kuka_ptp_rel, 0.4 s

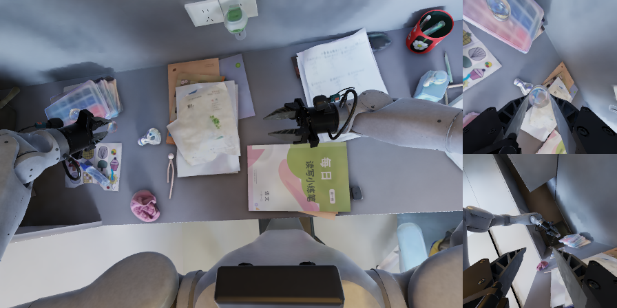R joints -25 -43 -27 -87 104 -30 67, 307 7 236, -6 97 25, 88 17 -45, 47. L joints 53 16 -29 -99 -163 36 28, 355 453 207, 41 -22 -88, 67 -59 46, 37. Camera 152 -14 876, 15 18 -97, -6 -98 -19

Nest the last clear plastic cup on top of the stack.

R: PTP_REL {A1 0.00, A2 0.03, A3 -0.03, A4 -0.04, A5 0.00, A6 -0.06, A7 0.05}
R: GRIP(48.0)
L: PTP_REL {A1 0.40, A2 -10.41, A3 -7.70, A4 9.02, A5 14.08, A6 0.22, A7 16.87}
L: GRIP(34.1)
